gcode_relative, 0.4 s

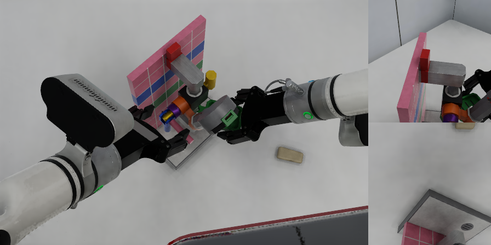R 361 -67 126, 25 59 -77, -92 38 0, 56. L 326 49 233, 48 -57 -67, -72 -69 7, 58. Camera 100 55 831, 35 -6 -93, -16 -99 0

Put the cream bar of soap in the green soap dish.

T1 G91 G1 X-7.2 Y-15.8 Z20.1 A0.0 B0.0 C0.0 S57.2
T2 G91 G1 X0.0 Y0.0 Z0.0 A0.0 B0.0 C0.0 S59.0
